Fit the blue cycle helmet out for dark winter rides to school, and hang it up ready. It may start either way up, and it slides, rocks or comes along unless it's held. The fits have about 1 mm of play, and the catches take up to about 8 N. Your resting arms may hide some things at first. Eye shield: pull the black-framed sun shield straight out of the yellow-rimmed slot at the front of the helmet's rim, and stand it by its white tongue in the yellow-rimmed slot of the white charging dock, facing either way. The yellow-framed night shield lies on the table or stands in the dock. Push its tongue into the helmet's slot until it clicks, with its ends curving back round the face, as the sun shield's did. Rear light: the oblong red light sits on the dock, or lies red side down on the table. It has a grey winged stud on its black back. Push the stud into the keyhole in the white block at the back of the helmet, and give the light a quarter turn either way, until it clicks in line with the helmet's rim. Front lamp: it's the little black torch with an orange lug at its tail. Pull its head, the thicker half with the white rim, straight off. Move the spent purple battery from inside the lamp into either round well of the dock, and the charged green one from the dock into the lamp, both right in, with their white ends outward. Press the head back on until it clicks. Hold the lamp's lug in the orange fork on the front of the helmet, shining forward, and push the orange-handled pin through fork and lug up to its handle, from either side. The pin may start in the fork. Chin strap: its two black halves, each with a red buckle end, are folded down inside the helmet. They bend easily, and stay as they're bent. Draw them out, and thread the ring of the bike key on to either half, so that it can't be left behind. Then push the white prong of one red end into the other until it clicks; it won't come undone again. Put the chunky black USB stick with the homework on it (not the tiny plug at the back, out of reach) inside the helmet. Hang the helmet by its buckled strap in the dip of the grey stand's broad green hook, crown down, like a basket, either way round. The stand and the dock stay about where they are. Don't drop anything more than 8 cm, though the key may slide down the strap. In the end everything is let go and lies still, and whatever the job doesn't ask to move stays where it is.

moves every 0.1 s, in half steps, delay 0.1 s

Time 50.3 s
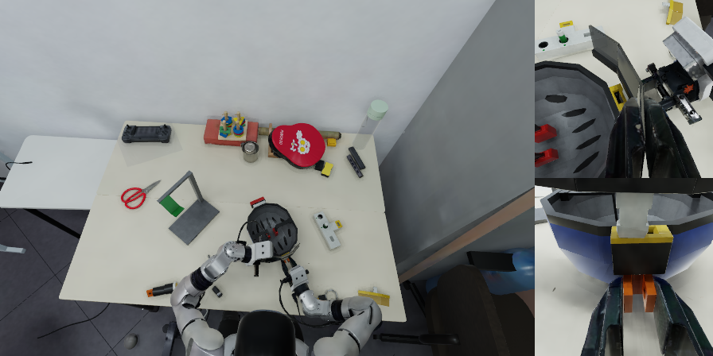C560 R518752313457516589590499544019e571714265 L514732305587548502502501400002e443721274

L501482510508496496499
L501482512508496496499
L501484510506498496499
L500492506
L500494504
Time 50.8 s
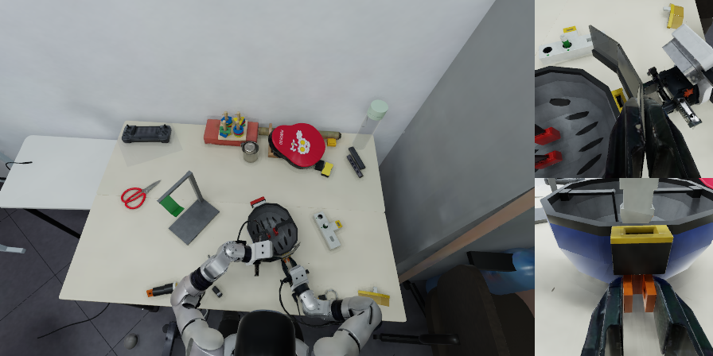C560 R518752313457516589590499544019e571714265 L514730306588547504502503400002e443721274

hold
hold
hold
hold
R500500500500500500518 L479484513506506506499
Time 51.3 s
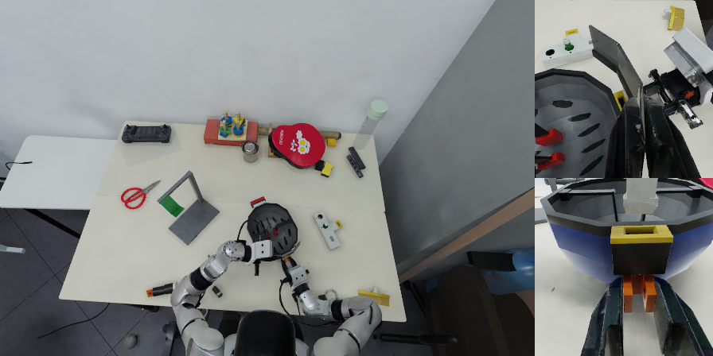C560 R518752313457516589590499544019e571714265 L514730306589546504502504400002e442719275

R500500500500500500518 L456468527513514509499
R500506498500500498512 L448464531517518511499
R511502475 L461472545521520513499
R521498453 L470478558525524514499
R515482443500488492500 L498494570527522516499
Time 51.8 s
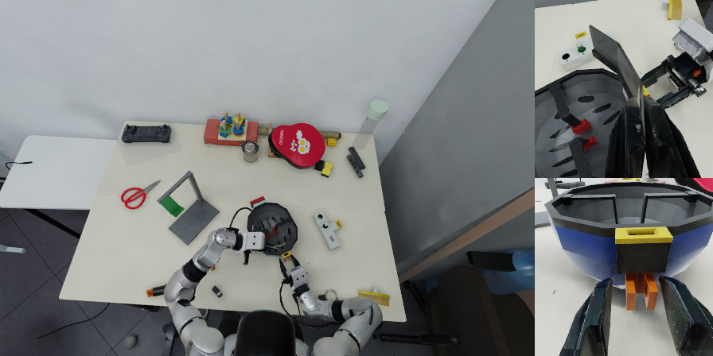C560 R520751310457514589590499543035e573712264 L506721315585552499488517402002e442712278

R499470446501476486500 L522514569525518516499
R491472458501474486500 L529524554521514515499
R492470464499472484500 L540524538519516515499
R496464472499470482500 L557520523521520515499
R501470476499476484500 L553514511517518513499
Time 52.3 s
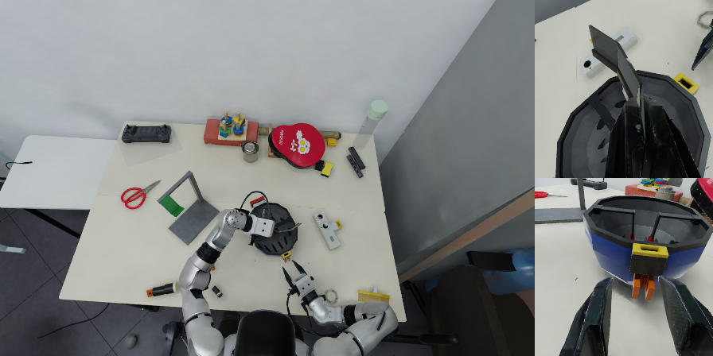C560 R521741304444516581580487558035e579701260 L516723325580559496472532409002e452707285

R503468486497472484500 L522512507509508509499
R510456499499468480500 L502508504504502506499
R519446517501468476500e517428449 L500504500
R519454521497466476500e509446453
R513472519495478484500
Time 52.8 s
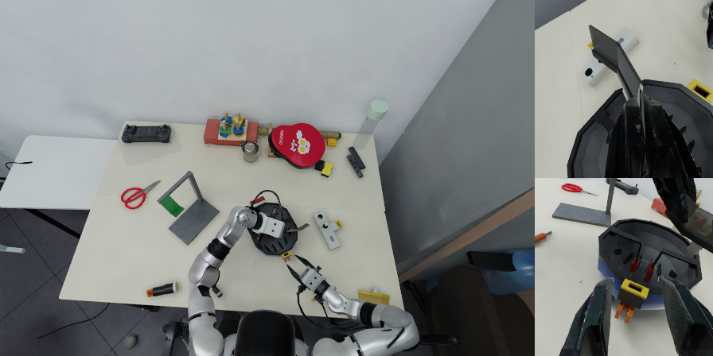C560 R523729305428524565560473576035e582686254 L519724326578562496468534411002e457706287

R516470531497478486495 Le496488502
R523468541499474482495 Le496486502
R527468542501484486500 L504498498
R527472544501482486500 L504500498
R525474543501478484500
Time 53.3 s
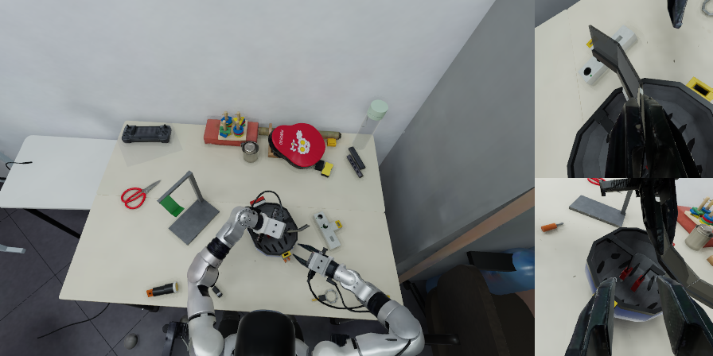C560 R525722311419532550540467586031e581681253 L519724326577563496467534412002e456705288

R525474545503484486500
R523478541503486488495
R520480537503484488495
R518478539505482488500
R516478529506490494500
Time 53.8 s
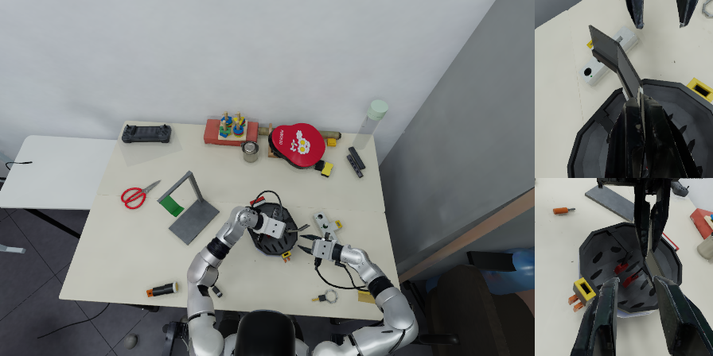C560 R528719318416542535519463591027e579681259 L519724326578563496467534412002e456705288

R514482527504490494500
R512484525504488492500
R512484527505486490500
R514484525505490492500
R511488523505484490500
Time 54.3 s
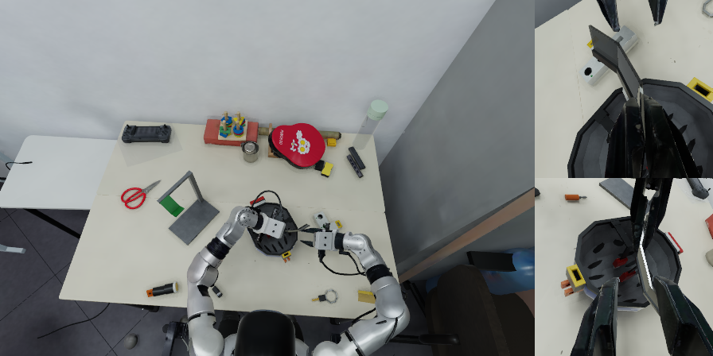C560 R530719321417549525504461592027e575682265 L519724326578563496467534412002e456705288

R509494521505478486500
R511494519505482488500
R513488517506494496500
R511486513 Le496490500
R505488510502504504500 Le496490500
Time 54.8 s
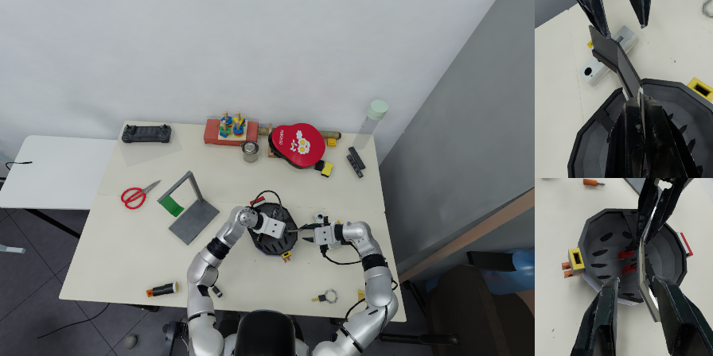C560 R531720323419556514488460591027e572684270 L519724326578563496467535412002e456704288

R503488510502506504500
R502488508502506504500
R502488508502504504500
R502490508
R500492506
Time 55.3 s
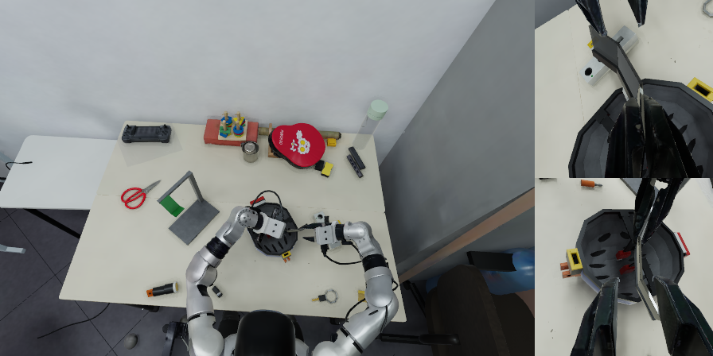C560 R531719324418555516490460591027e572684270 L519724326578563496467535412002e456703288

R500496502
hold
hold
hold
R484508503
R474514506
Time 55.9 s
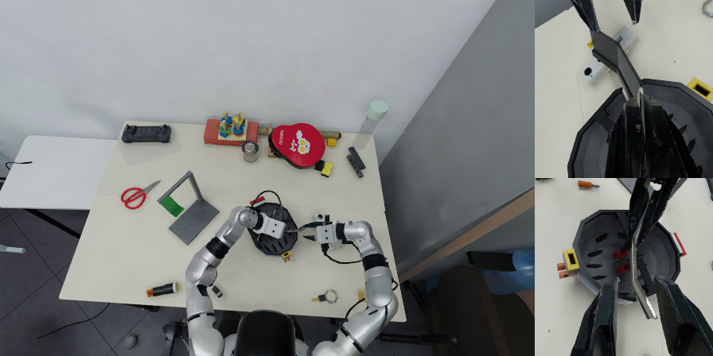C560 R530718324417554516491459591027e571684271 L519724326578563496467534412002e456703288

R470520506
R476522503
R482520503
R488516501
R490514501
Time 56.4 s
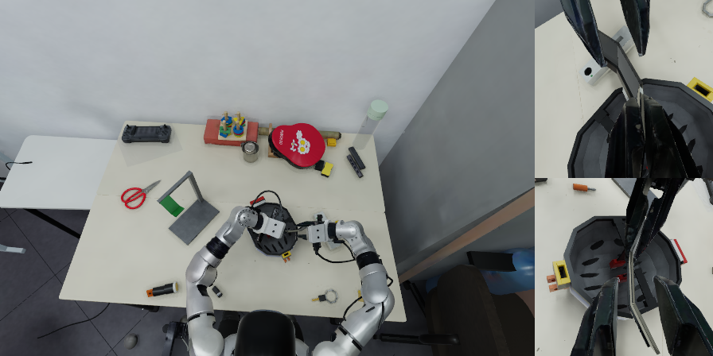C560 R525721326417553517491458590027e570685272 L519724326578563496467534412002e456703288

R490516501
R488516501
R488518501
R494516498
R498512498498500496473
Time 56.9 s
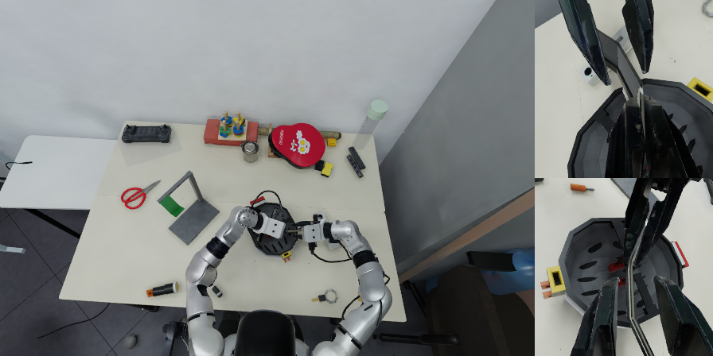C560 R522722326417553517491458590027e569685273 L519724326578563496467534412002e456703288

R502510498498500496473
R502510498498502496488
R502508500
R502508500
R504506502
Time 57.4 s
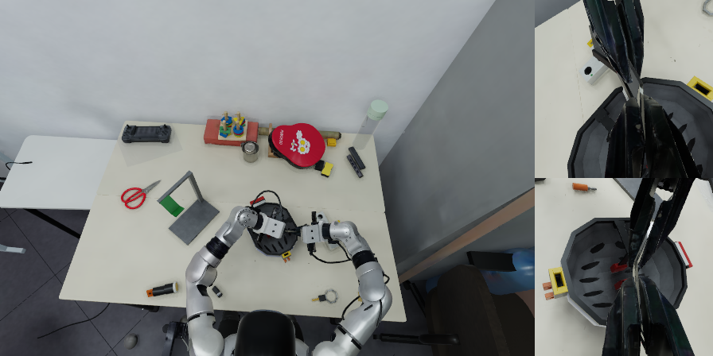C560 R522723325418554516491459591003e569685273 L518725326577563496467534412002e456703288

R504504502
R502504502
R502504502
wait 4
L502498500500500500525
L502498500500500500525
R498496496 L500500500500500500516
R494492494502494504498 L496502500
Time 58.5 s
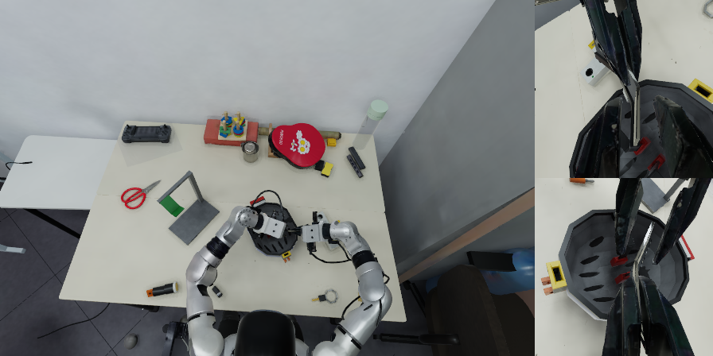C560 R523724326419556518492460591003e569685273 L519724326578563496467535412026e456703288

R496494496 L496502500
R496494500 L498504500
R496494500 L498504500
R498496500 L474484502
L452466503
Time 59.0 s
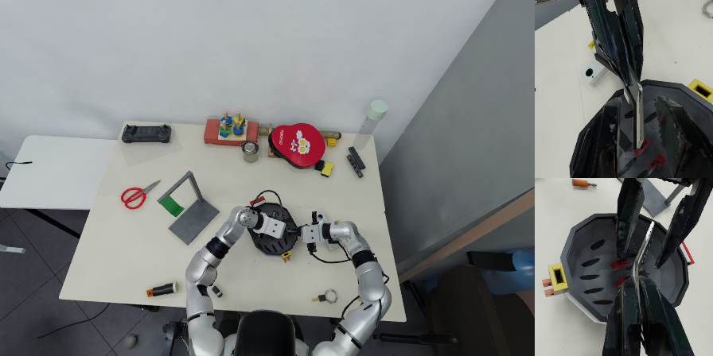C560 R522724326418555516491459591003e569685274 L518723326578563496467535412026e454703287

L462470500
L479470485498486500500
L482470475498472500500
R521502509494516500498 L474468468496460498500
R539506516488530503498 L476472461494458498500
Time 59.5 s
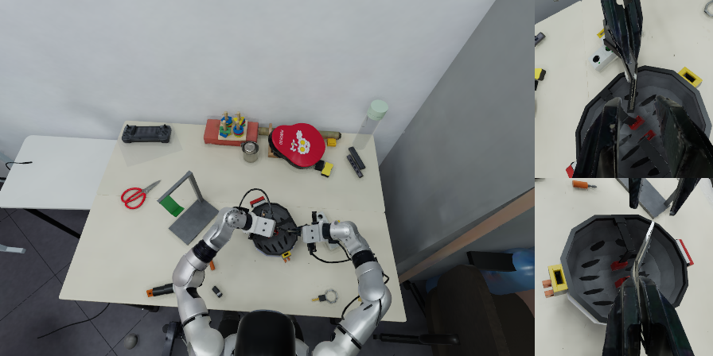C560 R523723326418555518493459591003e569685273 L509716324577563508481534408026e445701284

R551510521484540505498 L467472460492458495500
R551512521484542505498 L461476458492458493500
R549512519484540505498 L449486455489462491506
R547514517484536503498 L441494452487466489506
R535510516488526503498 L452496461489474489500
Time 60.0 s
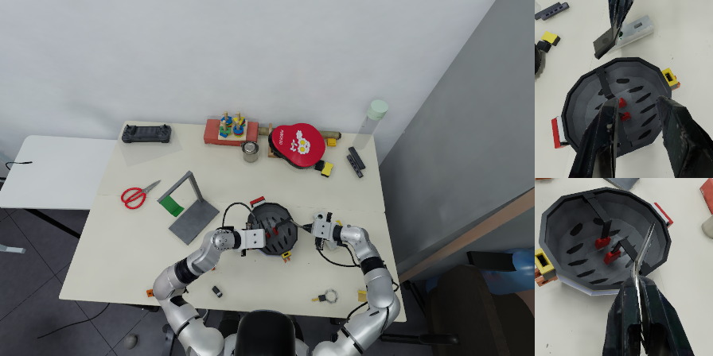C560 R534725331424554536522469593003e573684269 L499713314575561526512527404031e434701275

R533508514490524503498 L452506465491486489500
R535508516490526503498 L446518467491494487500
R541512516490530501498 L438524466491498487500
R527510510492520500498 L466504476499502488500
R527510508492518500498 L469508480502506492506
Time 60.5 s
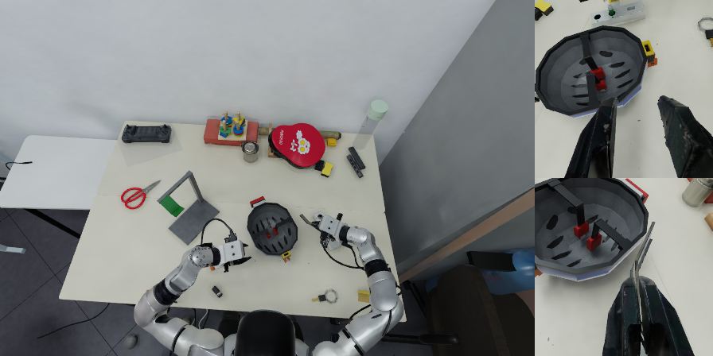C560 R541726334431555546540476589003e574683267 L487718306578557526520516403031e425705261

R531510512492522502498 L458526477498510496506
R539514516490528503498 L442544473496510498500
R531512510492520500498 L459522490502506500500
R531514510492520500498 L459524490504508504500
R537516512492524500498 L453540483498512508500
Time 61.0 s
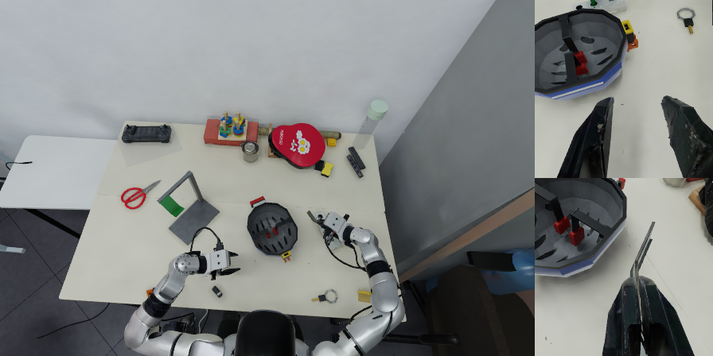C560 R547728337436556553552481583003e574683267 L480724300582555517513512401037e422708250

R543518515490528503498 L442558475495514510500
R533516510492520500498 L459538486498510508500
R533516510492520500498 L459542484499510510506
R535520510490522501498 L454552477495510516506
R541522514488528501498 L444566469493512518500e495490476
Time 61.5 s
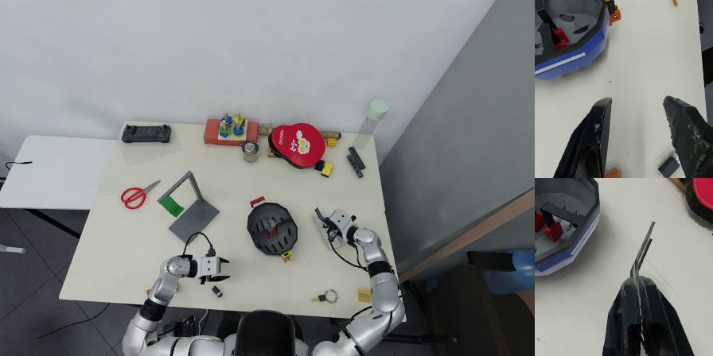C560 R553730340445558560566486574003e575684267 L471734295579560507503508400042e421709245

R531518508492520500498 L461546478495508514500
R531520508492520500498e502514500 L460548476495510518500
R537524510490524501498 L456556471493512522500
R541520516490528501498 L446568463492512529500
R543520519490530501498 L443570459494512532500e495474486
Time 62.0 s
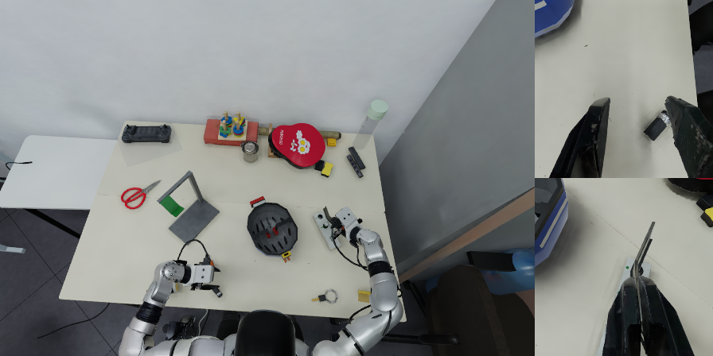C560 R560734342455561565578492562003e574686268 L462745289571570499494505400042e421707242

R545526517490530503498 L448566461494510532500e495470488
R543524513490528503498 L454556467496510530500
R531514508494518500498 L471538478497506518500
R529516508494518500498 L481522487497502512500
R531522508494520500498 L490512493496500506500
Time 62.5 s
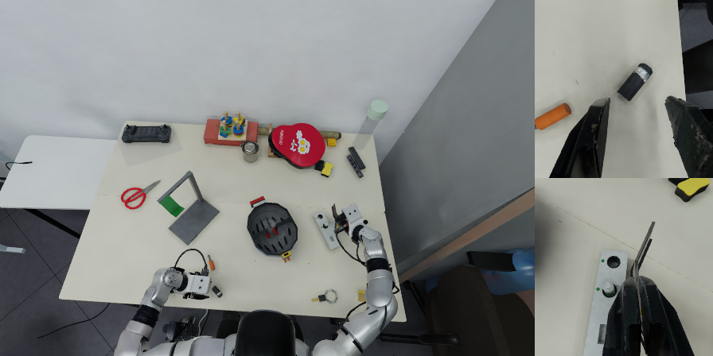C560 R567738345465564568588497548003e573689270 L455754284559581493487502401042e420704240

R533522508492520500498 L492510493496498504500
R530516506494518500498 L492510493e498484502
R526514504494514498498e498518504 L492508493e498482502
R520510501496510498498e502516500 L496504494
R514510501498504496498 L500502496
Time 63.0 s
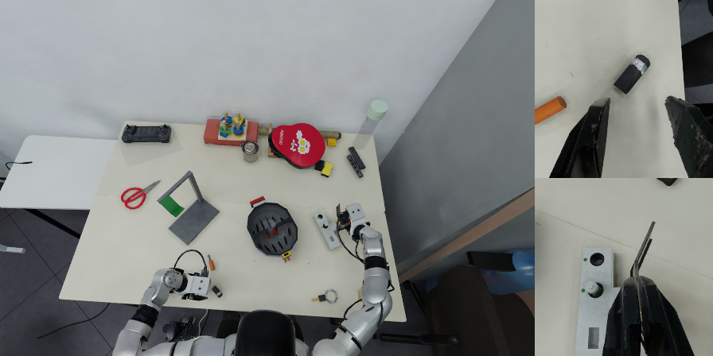C560 R571742347472566569593502537003e571692272 L454755283557582493487500401042e420702240

R508510500
R510518497
R506520498
R506514498
R508506498
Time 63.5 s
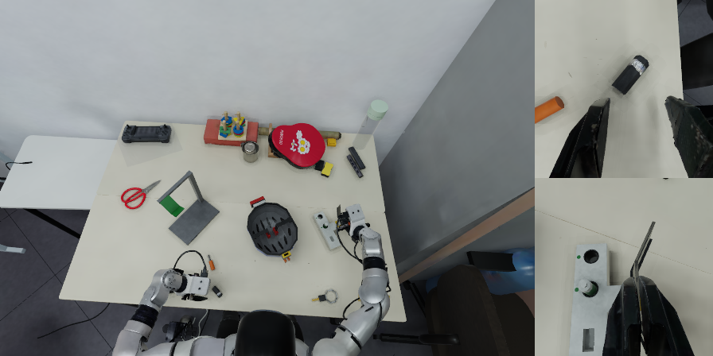C560 R571744347472566570593501536003e571694272 L454755283557582493487500401042e420702240

R508502498
R508504498
R506504498
R506504498
R504504498
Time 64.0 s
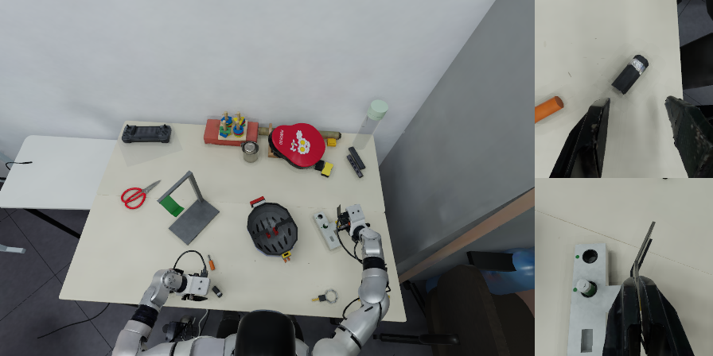C560 R572744347473566570593501536003e571695272 L454755283557582493487500401042e420702240

R504504498
R504504498
hold
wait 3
R496502502500496500498 L504502504500516500500
R494506506500494500498 L506502506500530500500
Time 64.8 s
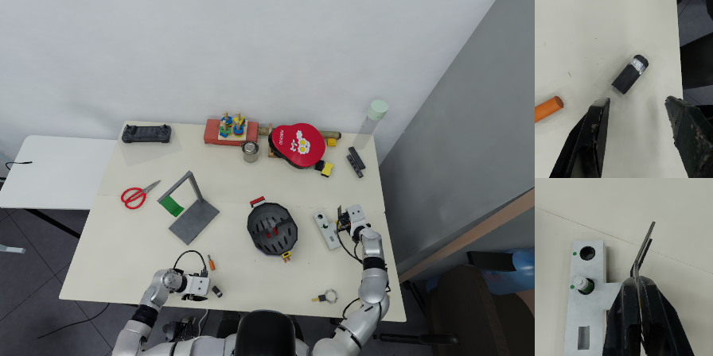C560 R572745347472567569593500537003e570695273 L454755284557582492486501401042e420703242

R498510506 L506506504498540502500
R504514504 L502514494494542504500
R506508500 L500512496496542504500e509516544
L500512496496542504500e511510543
L500512494494542504500
